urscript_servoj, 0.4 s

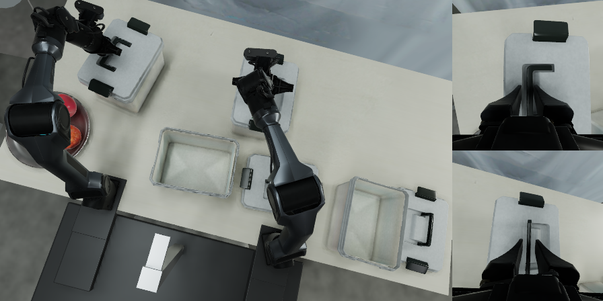R joints 7 110 -93 -27 60 36, 427 -97 185, 50 -15 -85, 8 -97 22, 22. L joints 18 104 -83 -16 60 34, 398 384 154, 34 -13 -93, -12 -99 9, 23. Camera 3 -49 981, 24 0 -97, 29 -95 7
servoj([0.1276, 1.9213, -1.6237, -0.4780, 1.0493, 0.6203]) # right
rq_move(198) # right
servoj([0.3095, 1.8135, -1.4508, -0.2839, 1.0518, 0.6009]) # left
rq_move(197) # left

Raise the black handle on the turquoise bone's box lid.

servoj([0.1259, 1.9369, -1.6263, -0.4773, 1.0478, 0.6181]) # right
servoj([0.3098, 1.8082, -1.4409, -0.2950, 1.0463, 0.5993]) # left
rq_move(200) # left
